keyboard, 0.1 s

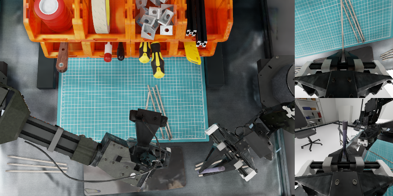R 181 681 -53, -77 18 -61, -62 0 78, 7. L 16 754 11, 3 96 28, 98 3 -19, 3. Camera 791, 5 98 19, 100 -5 0

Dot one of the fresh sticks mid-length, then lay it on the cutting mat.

R> x7 L> d6 r1 w4 q4 x3
